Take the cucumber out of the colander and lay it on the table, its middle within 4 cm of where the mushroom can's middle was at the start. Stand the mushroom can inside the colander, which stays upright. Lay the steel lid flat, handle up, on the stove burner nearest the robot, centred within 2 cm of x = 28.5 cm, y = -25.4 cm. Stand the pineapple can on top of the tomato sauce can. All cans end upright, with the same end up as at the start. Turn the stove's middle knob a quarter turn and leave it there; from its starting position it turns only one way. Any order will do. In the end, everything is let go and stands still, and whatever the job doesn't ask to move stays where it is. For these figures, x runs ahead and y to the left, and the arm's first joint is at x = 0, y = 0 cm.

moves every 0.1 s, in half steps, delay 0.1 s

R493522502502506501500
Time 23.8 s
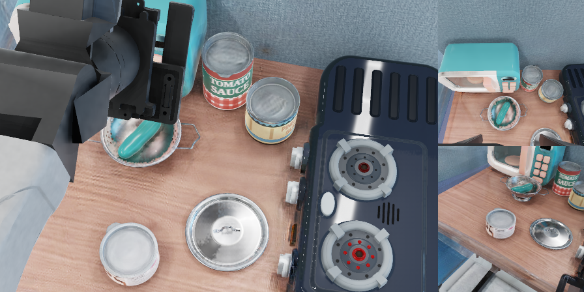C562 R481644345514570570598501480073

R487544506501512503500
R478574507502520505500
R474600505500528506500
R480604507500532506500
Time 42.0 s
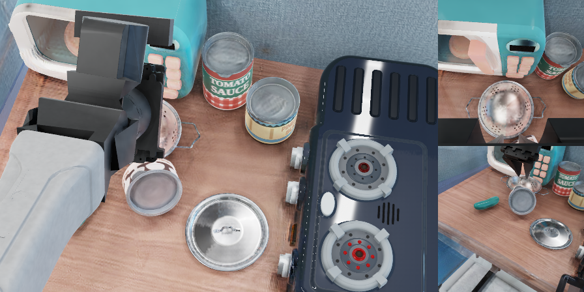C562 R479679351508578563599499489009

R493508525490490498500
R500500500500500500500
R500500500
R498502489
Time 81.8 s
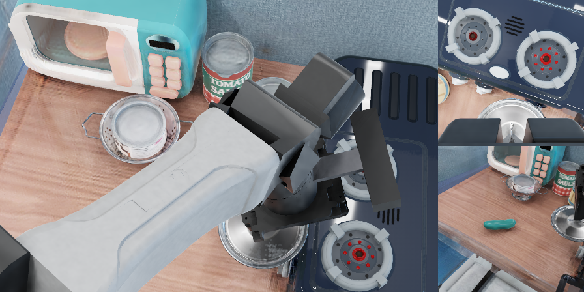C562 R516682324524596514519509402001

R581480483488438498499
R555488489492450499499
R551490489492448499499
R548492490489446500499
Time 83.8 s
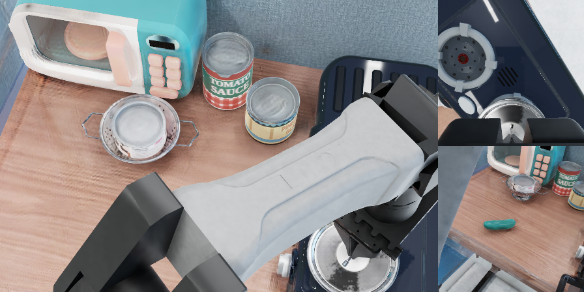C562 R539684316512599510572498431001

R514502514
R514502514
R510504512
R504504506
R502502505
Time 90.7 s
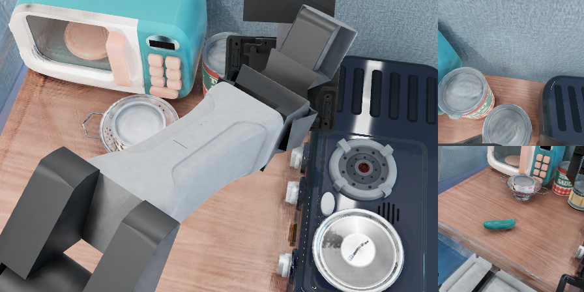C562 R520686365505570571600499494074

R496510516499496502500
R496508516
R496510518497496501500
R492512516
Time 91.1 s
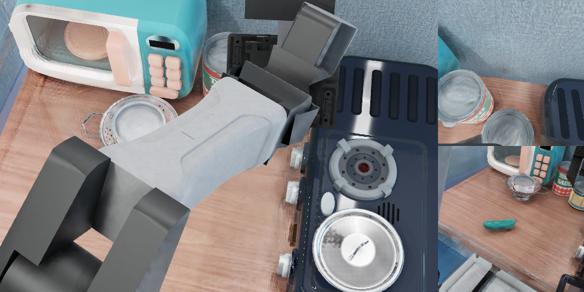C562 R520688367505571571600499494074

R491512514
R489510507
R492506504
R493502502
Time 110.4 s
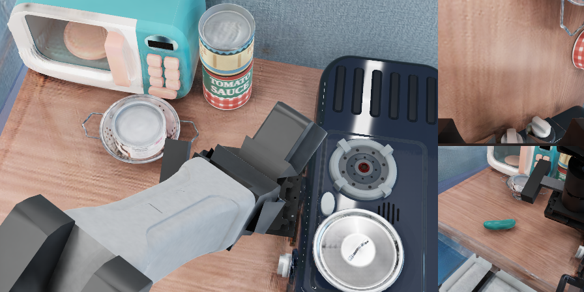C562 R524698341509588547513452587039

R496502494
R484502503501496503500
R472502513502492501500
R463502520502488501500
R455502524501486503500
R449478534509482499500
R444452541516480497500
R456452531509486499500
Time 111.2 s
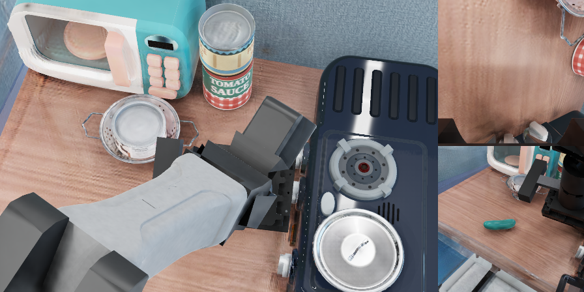C562 R522698342510588546509453588039

R471450521502490501500
R488452510485496501500
R500448506471502502500
R506452502461504502500
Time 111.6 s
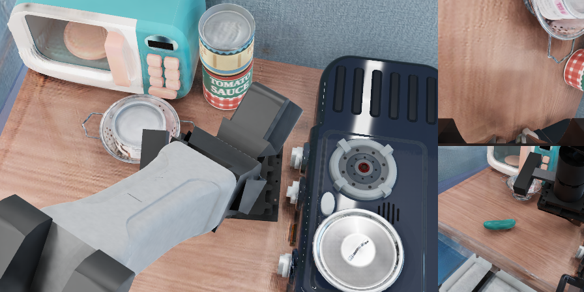C562 R519694345508589544507455589039

R501474485448506506500
R496488464439508509500
R491490456434510510500
R491482456434510510500
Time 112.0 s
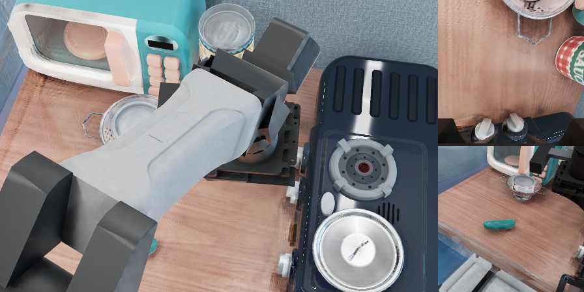C562 R523689348508596526509474596039

R492476454436510510500
R491474456441508510500
R488474453445508509500
R482476457457504507500
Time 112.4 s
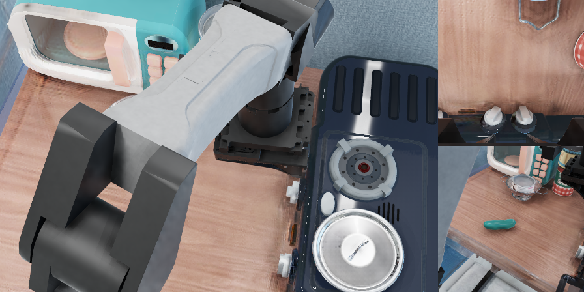C562 R526688346505600499515501599039

R479476464466502506500
R480476473477502504500
R480478484487500501500
R482480491494500500500
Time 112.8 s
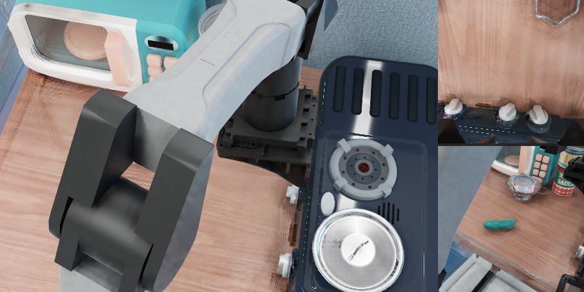C562 R526687342502599484517516597039

R484482496
R485482499
R489484502
R495484502
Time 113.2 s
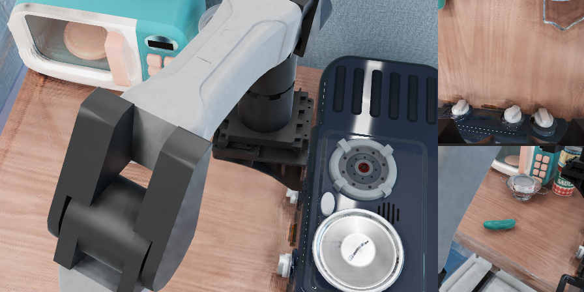C562 R525687341501598481516519597039

R500486504
R503486503
R503490503
R503490503
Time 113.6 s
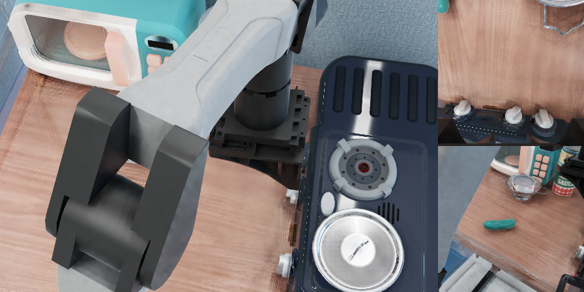C562 R524686341501598480516519597039

R503490503
R501492503
R502494501
R500494500
R500494500
R500496500
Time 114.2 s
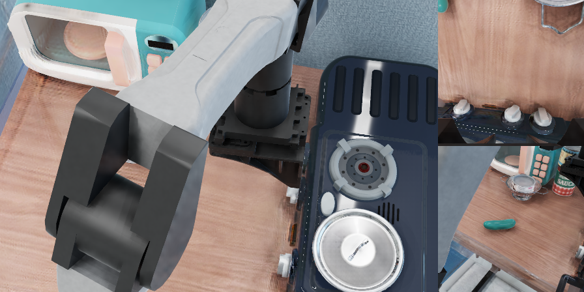C562 R524686342502598481516519597039

hold
hold
hold
hold
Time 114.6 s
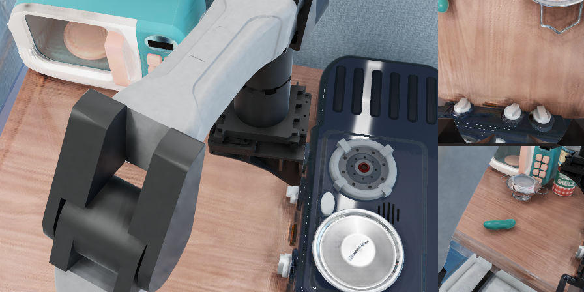C562 R524685342502598482516518597039

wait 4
R501516498495500502500
R500530496492500505500
R500544496487500506500
R498556493484500509500
R498560493484500509500
R499564491484500509500
R499558491484500509500
R499556491484500509500
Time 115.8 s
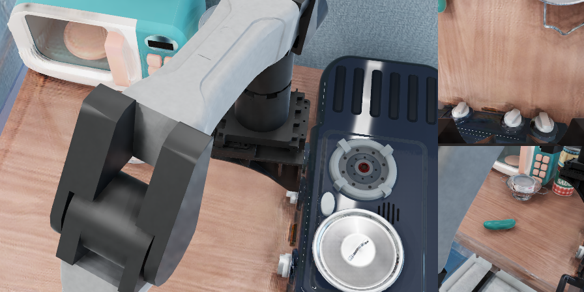C562 R524688341501598479516521596039

R499558491484500509500
R499556491484500509500
R499550491486500508500
R499546491487500506500
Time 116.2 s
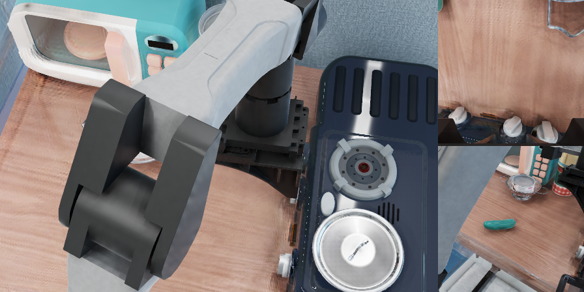C562 R524692341499597475516525596039

R501540492489500507500
R501538492489500507500
R500538494489500507500
R498538493490500505500
R498536493490500505500
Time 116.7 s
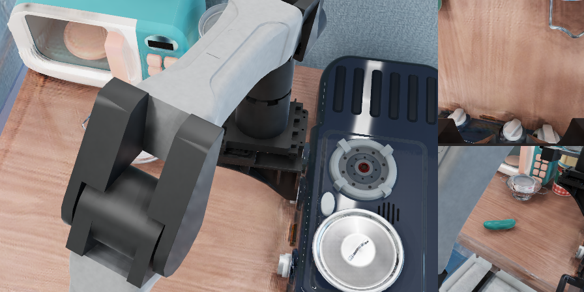C562 R524693341498597474515526595039

R500534494492500505500
R500530494492500505500
R501518496
R503504499
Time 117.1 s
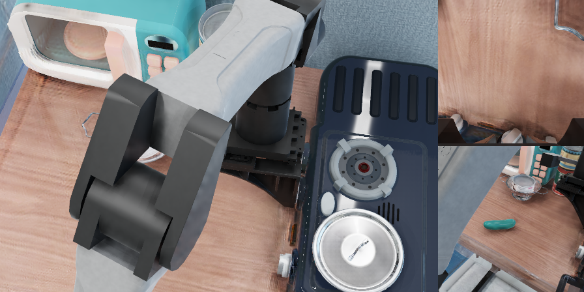C562 R523697340496595470515530594039

R502496501
R502494501
R502494501
R502494501
R502494501
R502494501
R500496500
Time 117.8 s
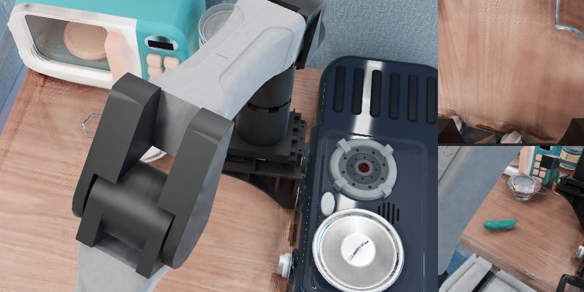C562 R523698340496595470515530594039

hold
hold
hold
R500498500500500500460
R500498500500500500460
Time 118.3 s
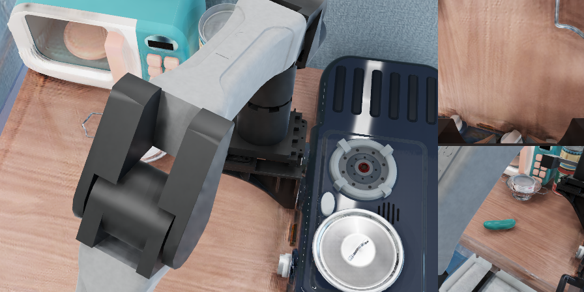C562 R523698340496595470515530594032

R500498500500500500475
R501500503503500499476
R501500503503500499476
R499500502503500499476
R501500503516500497490
R501500503532500495490
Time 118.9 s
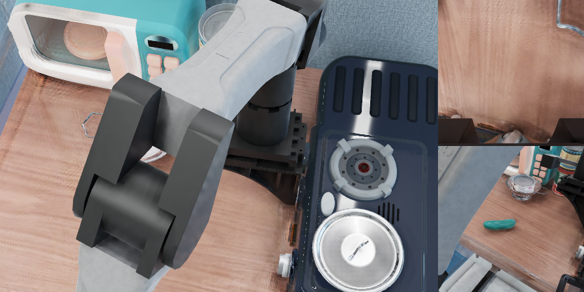C562 R523698340496595470515531594024

R500500504548500492490
R502500505553500494490
R500500504553500494490
R500500504553500494490
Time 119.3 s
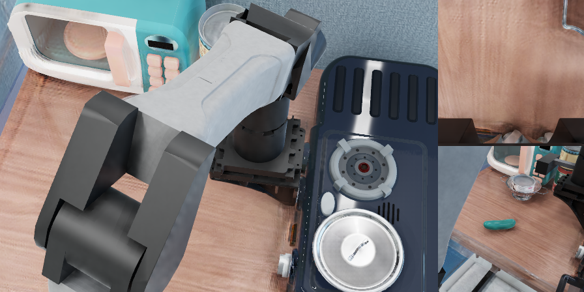C562 R523698340501600491516509598024

R500500504553500494490
R500500504552500494490
R500500504552498494490
R499500502552498494490
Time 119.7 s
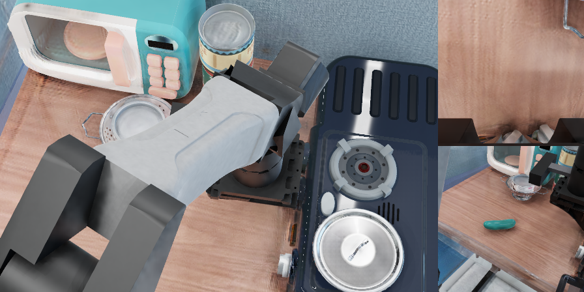C562 R523698340505598518515481597024

R497500501552498494490
R497502501552498494490
R497502501536498496490
R498502499520500499490
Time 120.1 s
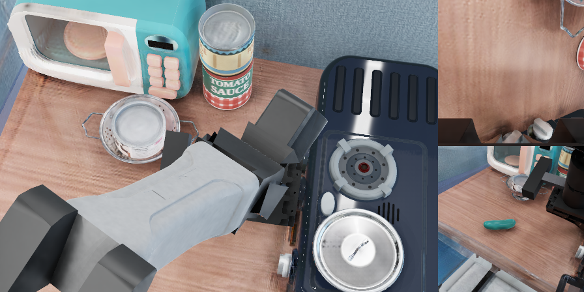C562 R524698340508590544514456589024

R496502499508500501490
R499502497
R499502497
R499502497
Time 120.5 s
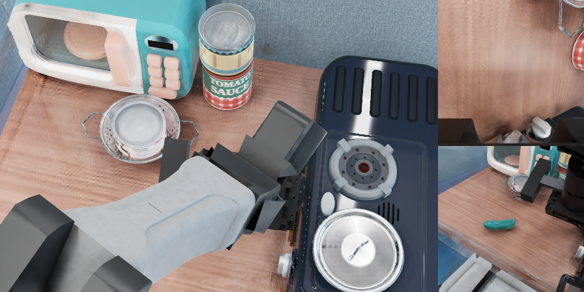C562 R524698340508588547514452587024

R499502497
R499502497
R499502497
R499502497
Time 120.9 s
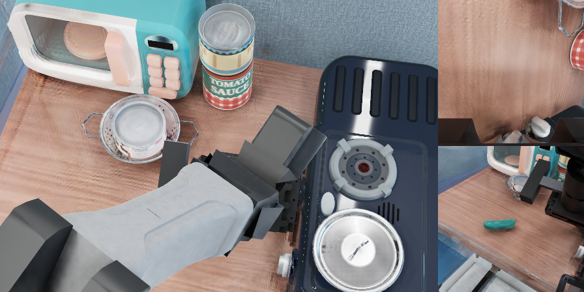C562 R524698340509587549514450586024

R499502497
R499502497
R499502497
R499502497498500499515
R499502497498500499515
R499502497498500499515
hold
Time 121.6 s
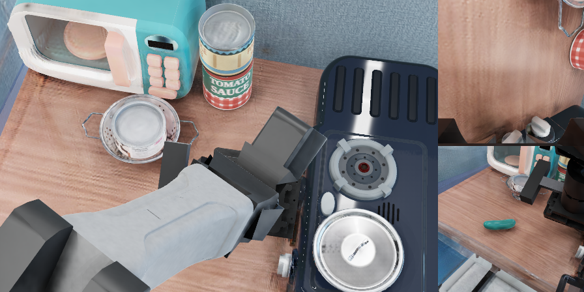C562 R524698341509586549513450585039

R497504497
R497504497
R497504497
R483502506499494502500
R470502517497490501500
R461502524497488501500
R455502528499484502500
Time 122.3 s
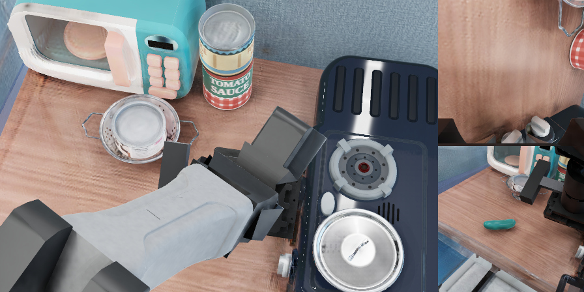C562 R523698341509587549513450586039

R456478531505484498500
R463452531511486493500
R470438517516490491500
R480430501517494489500
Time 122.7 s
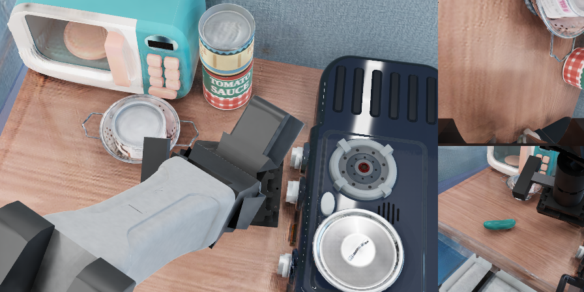C562 R518695344508586551507449586039

R486430480519500488534
R489428468519502488534
R492438471517502489522
R497444480514504490500
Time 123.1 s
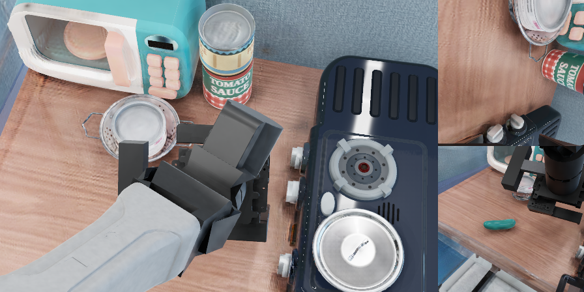C562 R515684341513580559502440580073

R502470490508502495500
R498492493
hold
hold
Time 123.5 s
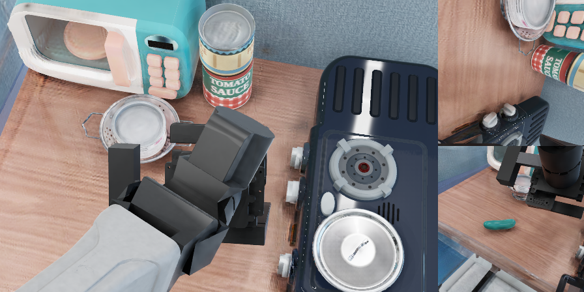C562 R515680339516576563501436577074

R502494501
R502494501
R501494503
R501494503
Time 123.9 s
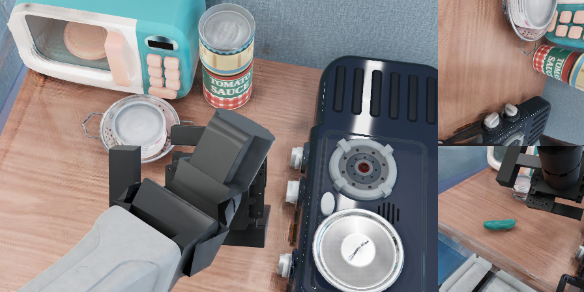C562 R515680338516576563502437577074

R501494503
R501494503
R501494503
R501494503
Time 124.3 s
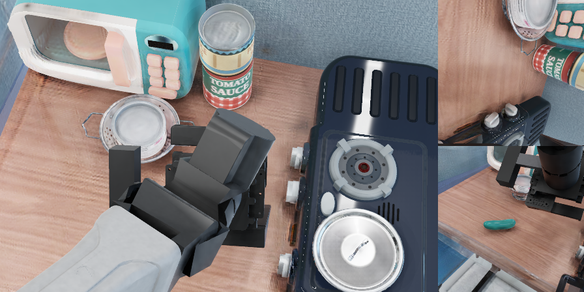C562 R515680338516576563502436577074

R501496503
R501496503
R501496503
R501496503
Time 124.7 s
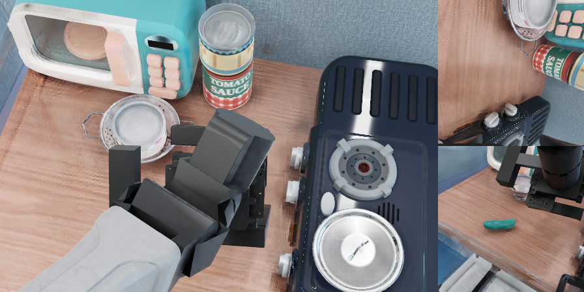C562 R515680338516576563501436577074

R501496503
R501496503
R501496503
R501496503
R501496503
R501496503
R501496503
done
